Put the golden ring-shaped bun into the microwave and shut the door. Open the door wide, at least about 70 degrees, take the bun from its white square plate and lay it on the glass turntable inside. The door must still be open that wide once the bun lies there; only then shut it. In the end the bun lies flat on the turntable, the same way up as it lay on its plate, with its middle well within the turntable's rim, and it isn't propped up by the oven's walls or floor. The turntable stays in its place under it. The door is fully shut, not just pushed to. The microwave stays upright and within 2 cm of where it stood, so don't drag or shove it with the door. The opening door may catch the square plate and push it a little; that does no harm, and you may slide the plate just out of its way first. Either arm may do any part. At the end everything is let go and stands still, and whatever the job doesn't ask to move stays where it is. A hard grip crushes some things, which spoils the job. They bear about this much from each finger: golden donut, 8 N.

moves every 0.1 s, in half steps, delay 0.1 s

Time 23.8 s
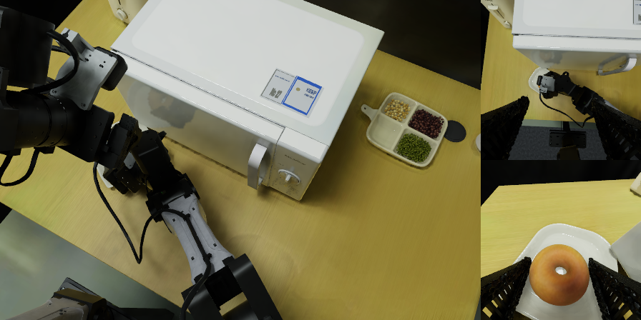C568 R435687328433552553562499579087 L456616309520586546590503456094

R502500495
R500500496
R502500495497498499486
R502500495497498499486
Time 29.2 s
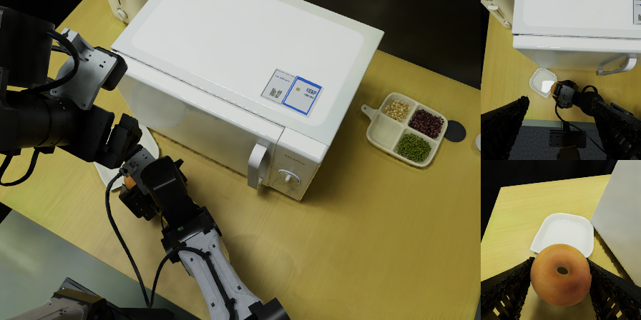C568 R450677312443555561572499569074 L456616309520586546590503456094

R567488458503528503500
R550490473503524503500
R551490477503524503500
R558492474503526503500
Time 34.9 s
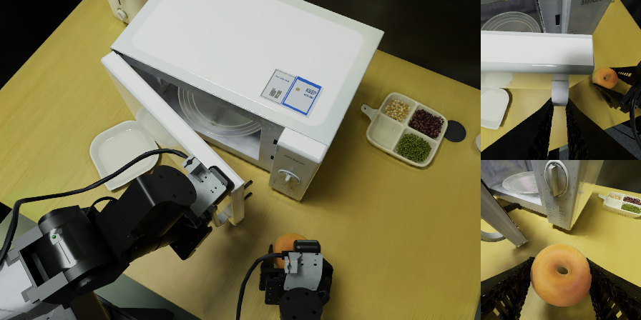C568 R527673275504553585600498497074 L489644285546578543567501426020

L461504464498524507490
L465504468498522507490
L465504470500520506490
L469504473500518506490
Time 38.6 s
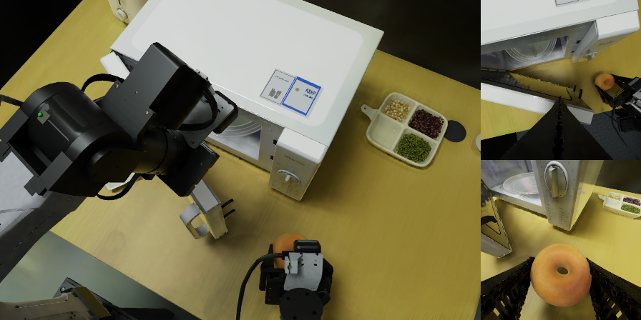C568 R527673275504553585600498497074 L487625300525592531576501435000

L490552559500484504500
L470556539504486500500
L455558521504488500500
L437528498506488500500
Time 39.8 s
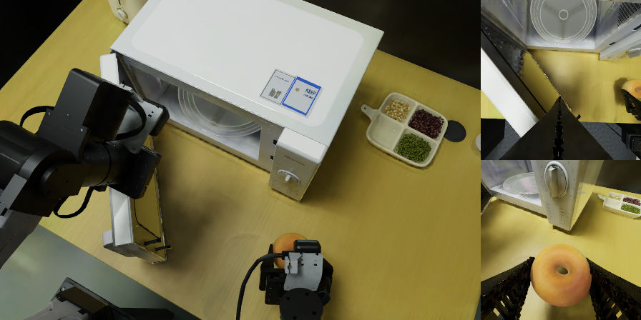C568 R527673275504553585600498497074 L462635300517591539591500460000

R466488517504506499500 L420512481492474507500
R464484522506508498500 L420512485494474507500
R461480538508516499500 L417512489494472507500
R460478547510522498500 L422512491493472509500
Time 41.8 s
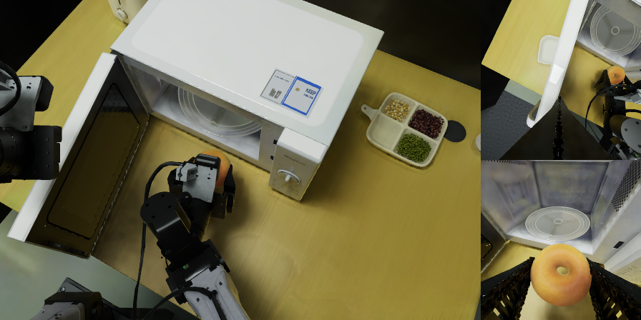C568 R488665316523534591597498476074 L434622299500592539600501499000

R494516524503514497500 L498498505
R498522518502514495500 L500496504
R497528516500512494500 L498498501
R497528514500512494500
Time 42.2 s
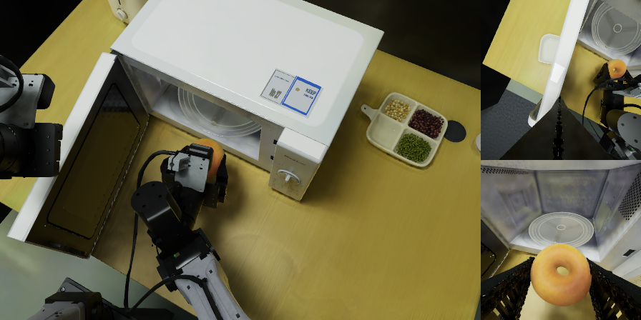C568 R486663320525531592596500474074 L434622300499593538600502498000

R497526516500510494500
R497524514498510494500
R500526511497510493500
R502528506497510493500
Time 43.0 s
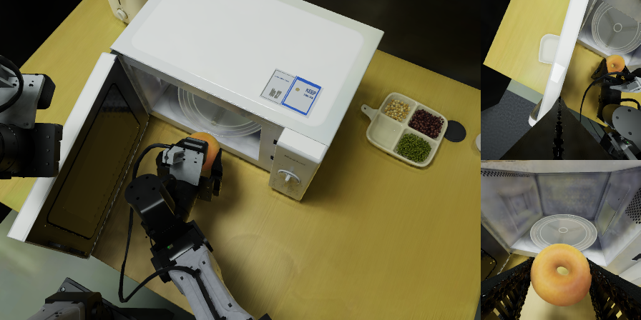C568 R485662322526529592596501472074 L434622300499593538600502498000

R506532500495508493500
R506528498495508493500
R506516498496506495500
hold
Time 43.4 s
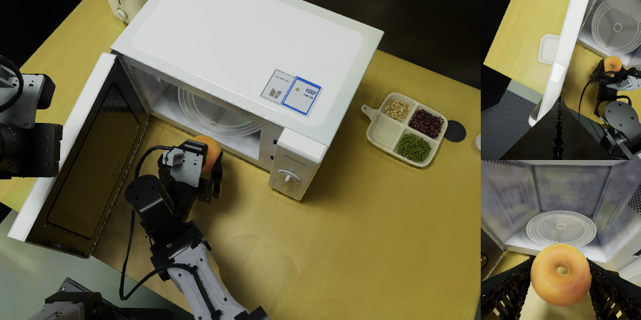C568 R485667322530531590595497469074 L434622300499593538600502498000

R502496499
hold
hold
hold
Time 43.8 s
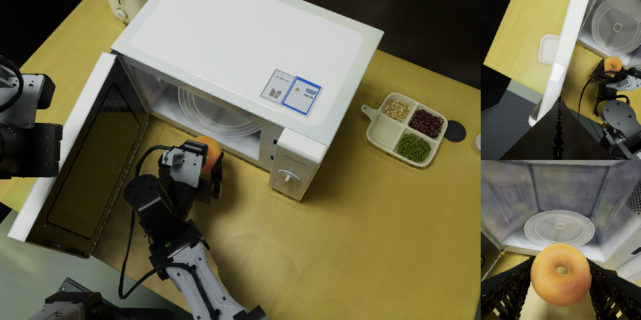C568 R486666322531530590595497468074 L434622300499593538600502498000

hold
R503498525 L481500505502492499500
R508498548 L459500511502482499500
R512500572 L434502518502470499500
R521508584 L423502527502466499500
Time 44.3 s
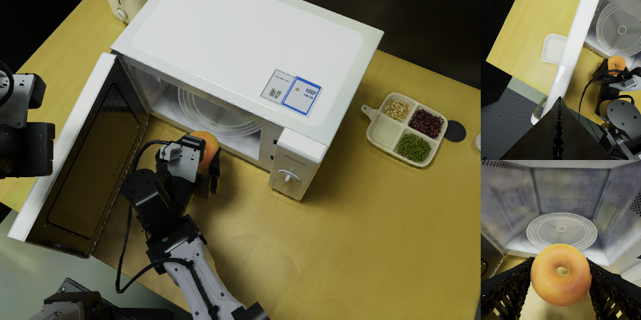C568 R485664327532529590594499467074 L429622300495593537600503507000

R521516562495494498500 L444500527503476501500
R516518560492492497500 L453496528504480500500
R509520563492490497500 L456490530509482501500
R505522571493490498500 L463488527510484503500
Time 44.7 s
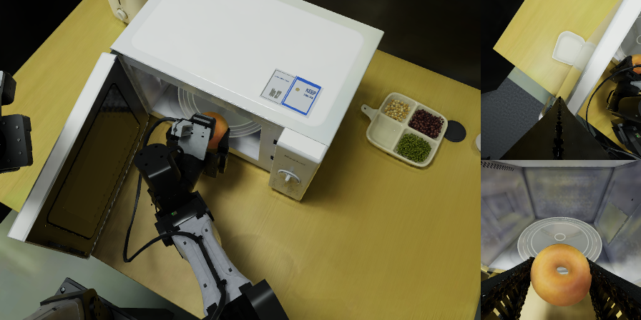C568 R488665338533529590594500465074 L420623301491594533598502520000

R515530569490490497500 L477488524510490503500
R520536559484492497500 L489488521510496503500
R516534554480492499500 L491488521509496501500
R511530547479490501500 L490488519509496501500
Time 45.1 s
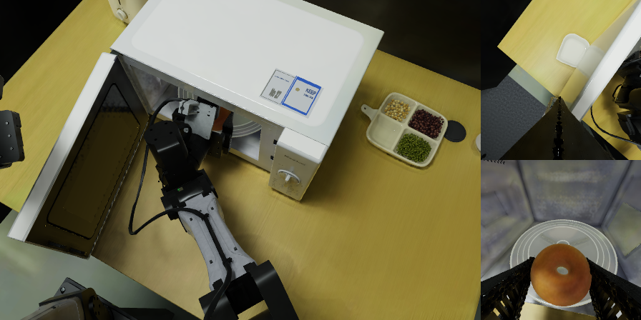C568 R491667348533531589594499465074 L419624301490594533597503522000

R510530543475490503500 L490488519509496501500
R512528536479492506500 L493492515507498502500
R520520535481494507500 L496496512
R525516527486496508500 L498498507
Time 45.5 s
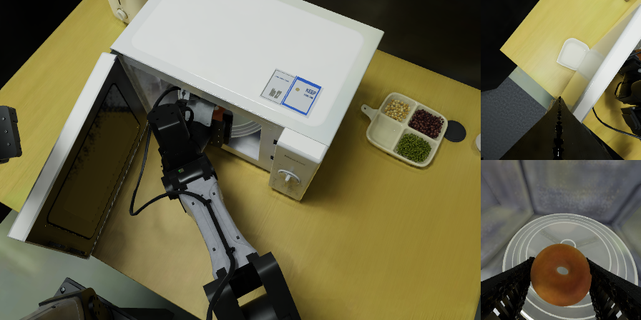C568 R491671353531541586595495468074 L418622303489593536597503523000

R516518520488496507500
R505516513492496507500
R499516509494494507500
R500514506496496506500
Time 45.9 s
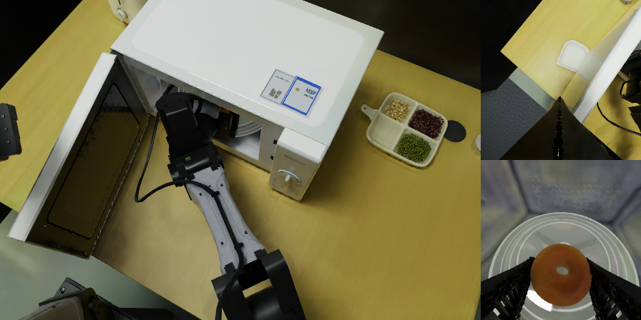C568 R493672355531544584594496467074 L417622304489592536597503523000

R500514506497496503500
R500512506497496503500
R500512506497496503500
R502512506499496503516
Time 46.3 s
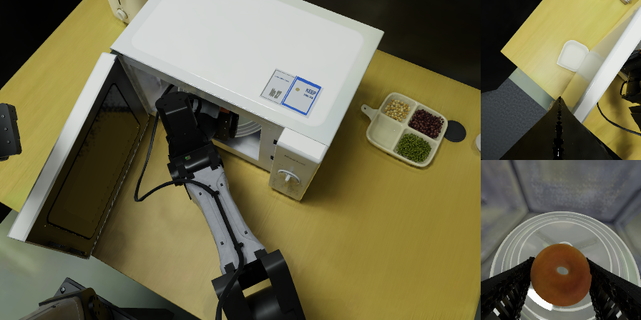C568 R493672355530545584595496468074 L417622304489592536597503523000

R504508505499498503516
R503506503500498500509
R501504502
R498504501
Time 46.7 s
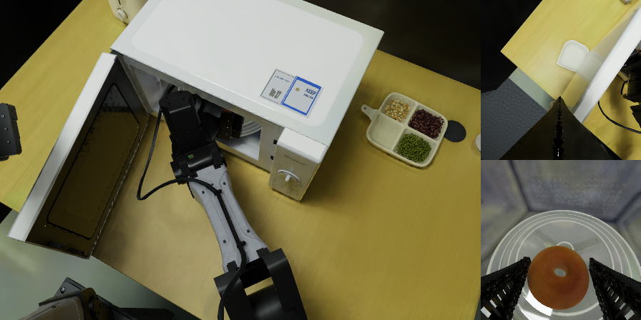C568 R494673356529546584595497469089 L417622304489592536597503523000

R497504499
R494498489504500499500
R490490478506500498500
R484484459507500497500
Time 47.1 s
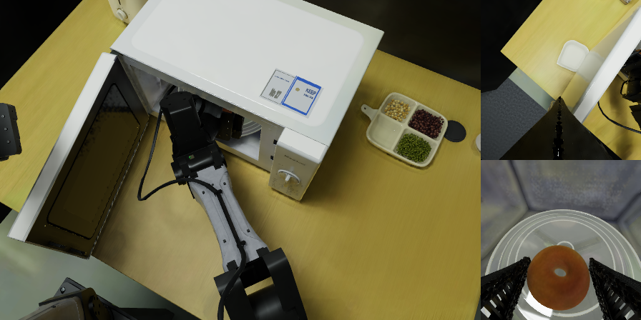C568 R494674356528545585595498469089 L417622304489592536597503523000

R483476438507500495500
R476476419507502495500
R471474411507502495500
R468472405
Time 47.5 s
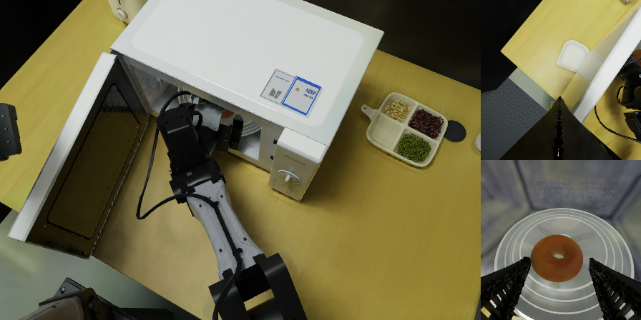C568 R491673347528541587595498470089 L417622304489592536597503523000

R469468401501502497500
R475468411
R480460412496504500500
R484452418496506501500
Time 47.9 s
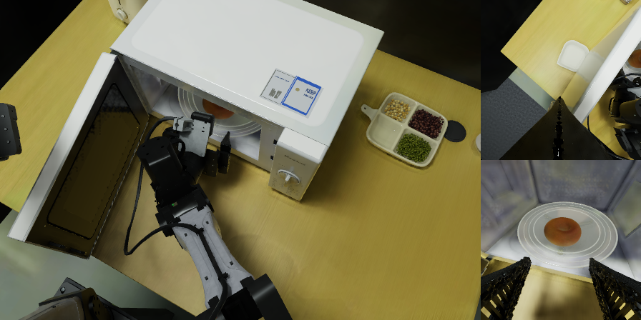C568 R485674334526543586596496473089 L417622304489592536597503523000

R492438422499508503500
R498428437503510503500
R504428447501510502500
R509434456498510501500
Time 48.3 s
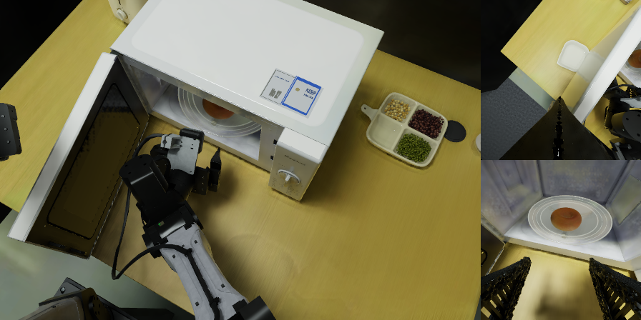C568 R481670325525545585596498473089 L417622304489592536597503523000

R512440459496508500500
R512438463497508499500
R508436465500506500500
R505432468503506501500
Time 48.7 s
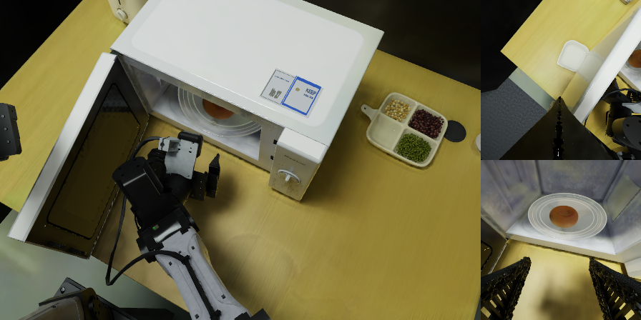C568 R481670322527550583596496472089 L417622304489592536597503523000

R504430471503506501500
R505430473503506501500
R505430474503506501500
R506430481507506502500
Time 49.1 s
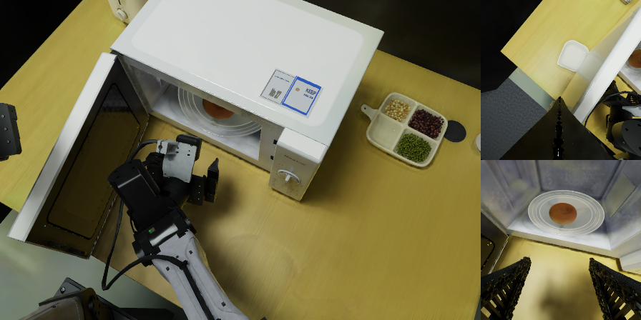C568 R481669319527552581596495471089 L417622304489592536597503523000

R505428485510506503500
R504430488510506503500
R504432488509504501500
R505430490509504501500
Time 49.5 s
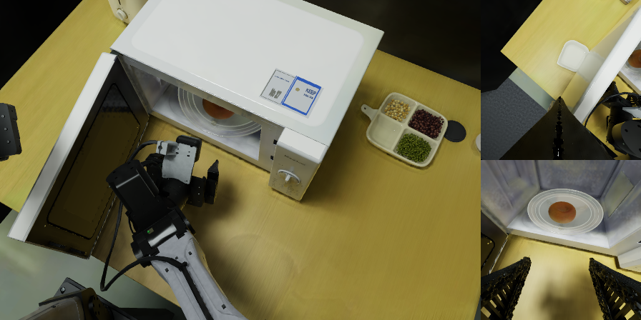C568 R481669318527553580596495471089 L417622304489592536597503523000

R503430490510504503500
R503434492510504503500
R503454497509504501500
R506480498
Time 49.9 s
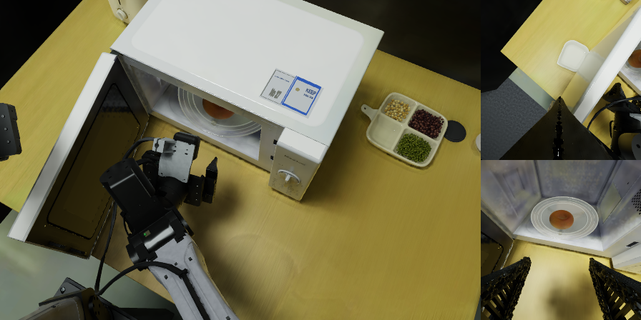C568 R481659317527549583595498470089 L417622304489592536597503523000

R504506499
R502514499
R500512500
R500512500
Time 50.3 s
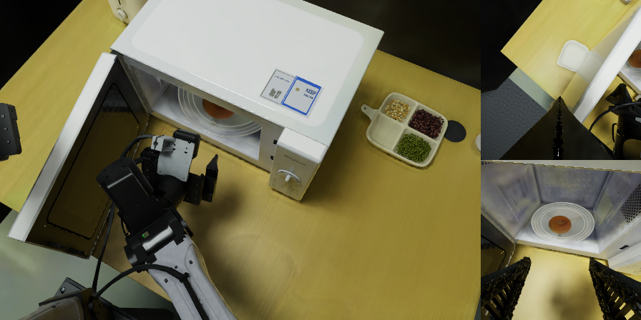C568 R481658317528549583595497469089 L417622304489592536597503523000

R500512500
R500512500
R500512500
R500512500
R500512500
R500512500
R522506479496500500500 L502526499
R545502460494502500500 L504552499
R548496458494502502500 L502558499
R550464456501502508500 L515550499507506502500
R558450455502502512500 L527540503514514503500
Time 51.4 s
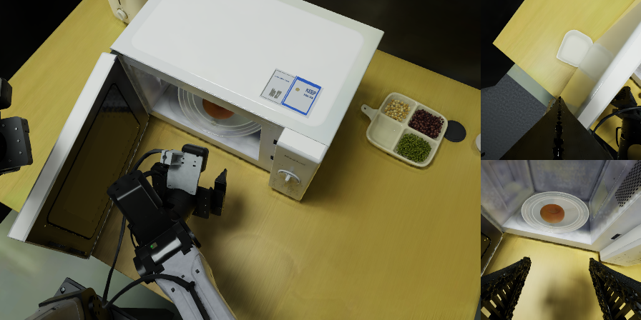C568 R487662311531552580595492469089 L418631302490594531597502523000

R569458446500504511500 L540546498514520503500
R569464446498504511500 L551528494514526503500
R569472444496502512500 L559512493513530501500
R567480440493500511500 L573510483510534498500
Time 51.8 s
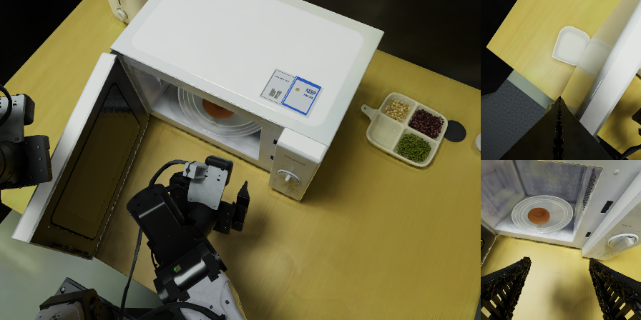C568 R498657302532553579594495466089 L424636300490592537599505514000

R568482438493500509500 L574512481507536495500
R566482437493500509500 L571512478505536496500
R566484437490500508500 L569510478505536496500
R568486436490500508500 L570510482504538494500
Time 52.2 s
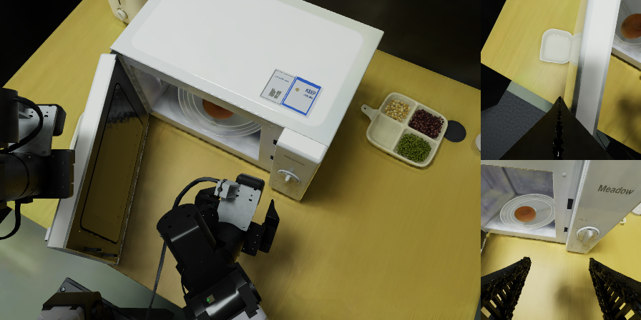C568 R509654292532555577593496464089 L434636297497591542600505497000

R568490436489500506500 L570510482504538494500
R566494432489500506500 L569510485504538494500
R565494433489498504500 L575508489506540493500
R566494432487498505500 L581508493506542493500
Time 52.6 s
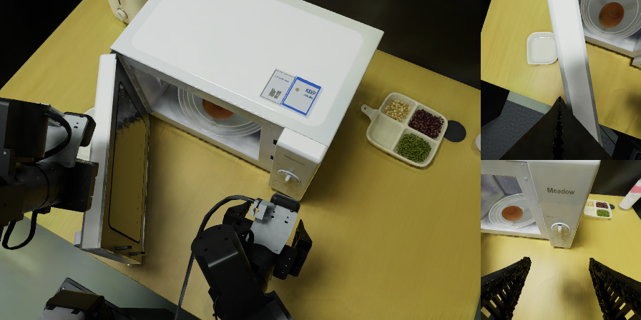C568 R521651283533558575592498461089 L443636295504590543598505480000

R565496433486496503500 L584506496508540493500
R554500439486496503500 L591506504507538491500
R542506446486494503500 L598504510509534490500
R536508452488492502500 L603504517509532490500
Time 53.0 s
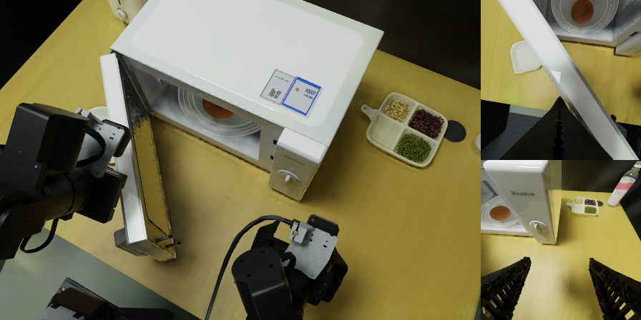C568 R531648275534560572591499458089 L456636294513589543592506461000

R521510464490492502500 L605506529508524488500
R509510478492492501500 L603504540510516488500
R498510488492492501500 L603498547512510487500
R496512491493494503500 L580490542513504489500
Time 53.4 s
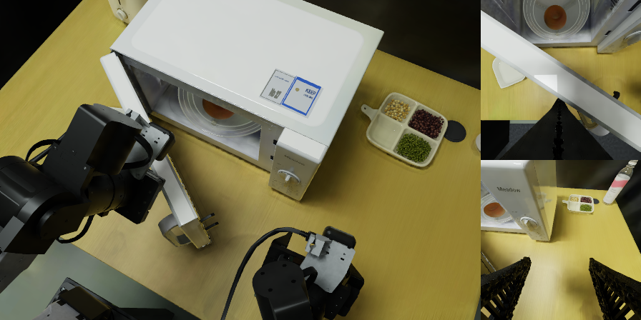C568 R534648271534562571591498459089 L470639296520589540586504449000

R497510493494494502500 L578482550517498487500
R497508493497494503500 L579478558518494487500
R498506494 L583480563518494487500
R499502496 L589480571518492485500
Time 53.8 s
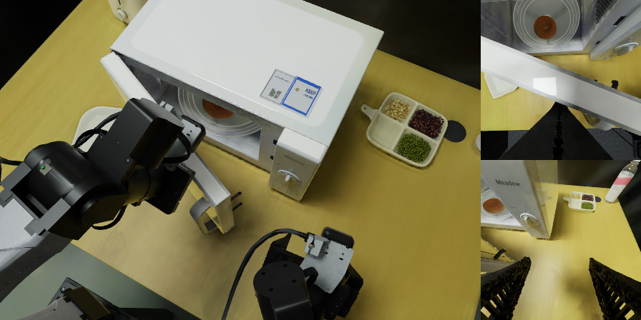C568 R534649270532563570592497461089 L480639300520588542586505449000

L591480577518488485500
L573478562516490485500
L562478558516492485500
L552478553515494488500
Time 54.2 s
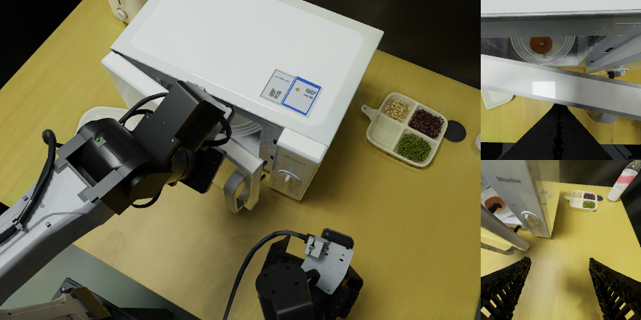C568 R533649270531564571592498462089 L489639308521587546588504452000

L548480553514494491500
L548484554514496491500
L545484551512498491500
L542484548512498491500
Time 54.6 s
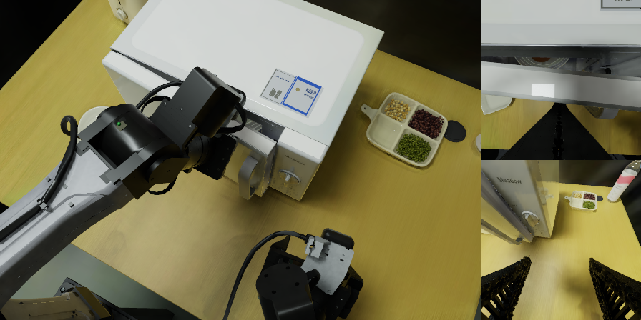C568 R534649270531564571592498462089 L493639313520586547589504454000

L534486539510500492500
L524486529510500492500
L517488523510500492500
L516488520510500492500
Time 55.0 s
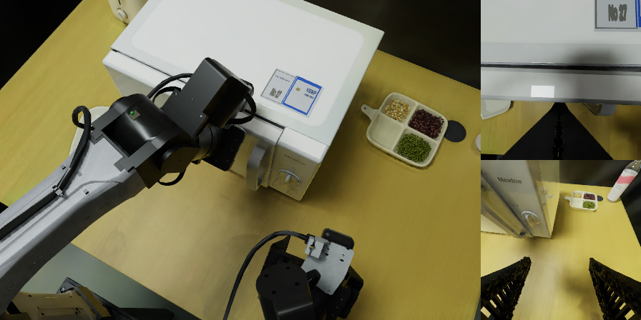C568 R534649270531564571592498462089 L495638315521585548589504454000

L518488519510500492500
L518488519508500493500
L505478496508500493514
L489470472507500495507
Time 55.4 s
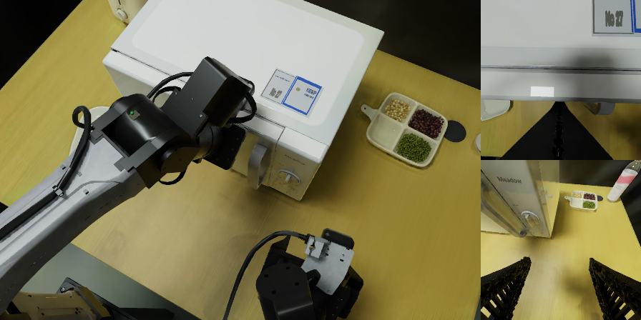C568 R534649270531564571592498462089 L496638316521585549589504454002

L479450455507500495517
L472438442505500496511
L468446444501498497508
L463456448497498503518
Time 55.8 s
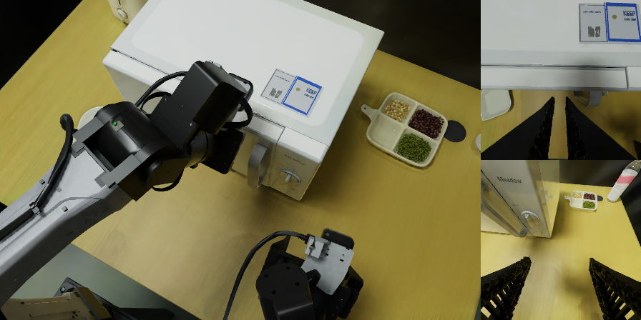C568 R534649270531564571592498462089 L496630312526581553589502454019

L465466453496498506518
L465470453494498507509
L467474457494498507500
L466476460496498506513
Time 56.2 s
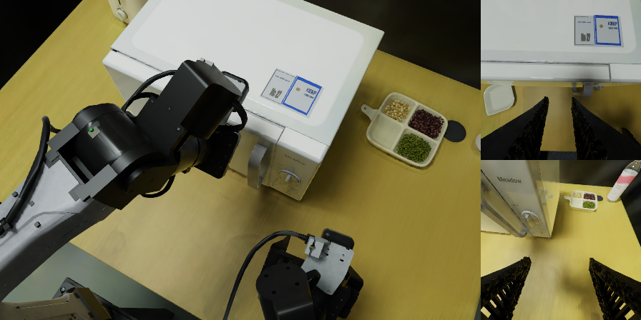C568 R534649270531564571592498462089 L494625309525581553589502454036

L468478461496500506513
L469480463496500506507
L471478464495500504500
L470480464495500504500
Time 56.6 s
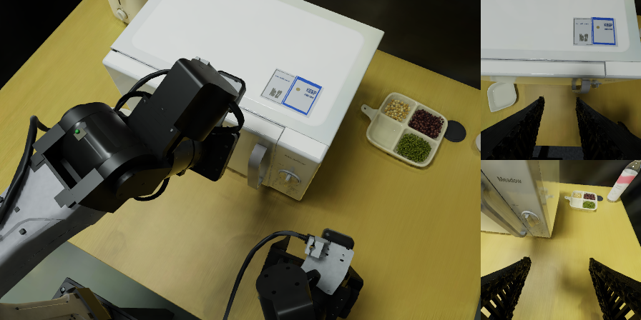C568 R534649270531564571592498462089 L493622308525581553589502455049

L471482464496500506500
L472488466496500506500
L475490469
L475494473
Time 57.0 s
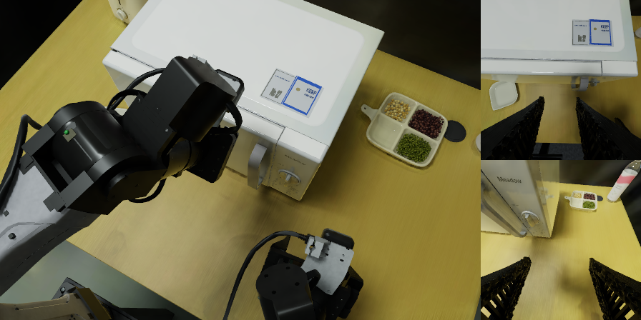C568 R534649270531564571592498462089 L493621306525582552589502454049

L476494475
L476494475
L477494474
L479494478
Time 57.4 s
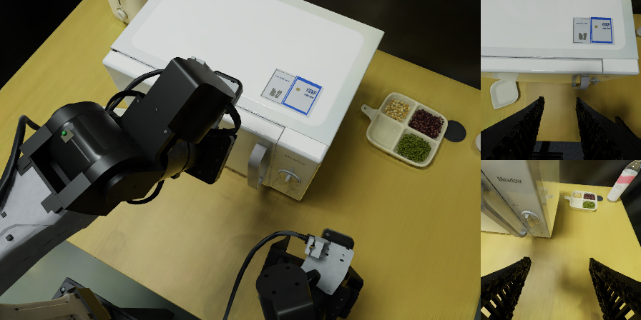C568 R534649270531564571592498462089 L491621305524582552589503454049

L486496486
L492502495
L497504499
hold
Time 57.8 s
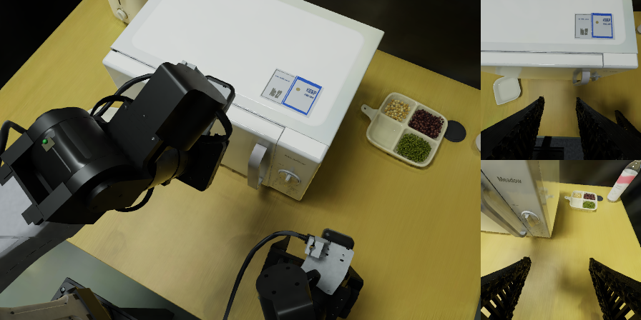C568 R534649270531564571592498462089 L489620303523583551589503455049

hold
hold
hold
hold
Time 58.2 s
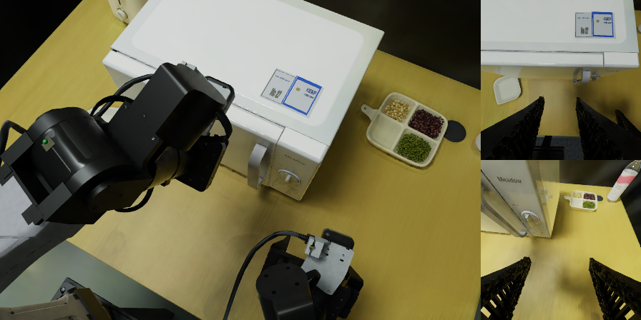C568 R534649270531564571592498462089 L489620303523583551589503455049

hold
hold
hold
hold
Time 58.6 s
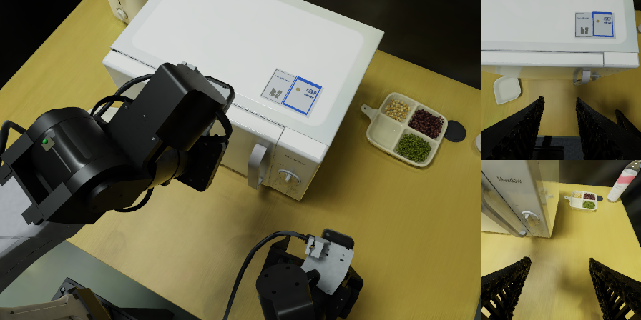C568 R534649270531564571592498462089 L489620303523583551589503455049

hold
hold
hold
hold
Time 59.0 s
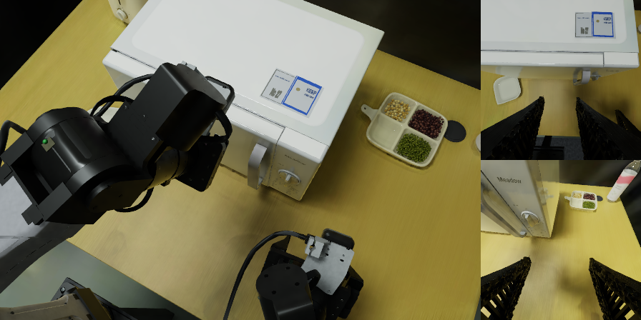C568 R534649270531564571592498462089 L489620303523583551589503455049

done
